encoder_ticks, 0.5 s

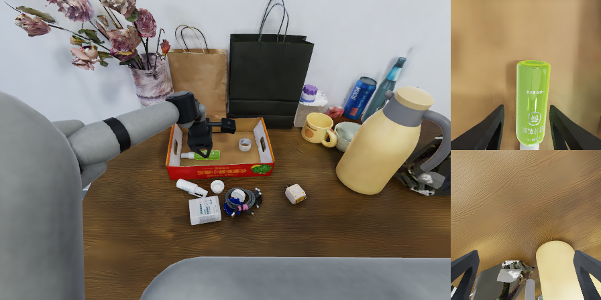R joints -45 138 -41 -140 -21 -55 -41, 250 -341 264, 0 0 -100, 50 87 0, 89. L joints -43 32 -51 -88 -17 38 -67, 567 118 38, 6 -17 -98, -100 -6 -5, 43. Torso joints 529. Base. Camera 62 58 554, 70 0 -71, 0 -100 1
1537,3616,1579,452,1814,1423,1579,89,1554,2411,1470,1045,1855,2486,1281,43,529,0,0,2048

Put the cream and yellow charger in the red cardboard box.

1537,3616,1579,452,1814,1423,1579,89,1485,2464,1449,929,1875,2514,1235,46,529,0,0,2049
